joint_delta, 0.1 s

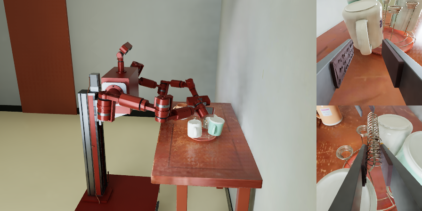R joints -7 74 3 -59 126 49 -56, 576 -28 149, 13 81 -58, 99 -16 0, 15. L joints 26 57 -28 -70 -128 47 70, 593 178 98, 28 -91 -30, -96 -28 -3, 34. Torso joints 580. Base. Head 0 42. Camera 494 -1776 854, -11 93 -34, 99 11 0

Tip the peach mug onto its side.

R500500500500500500500485 L426413546357598542464506 B500500500 E500500
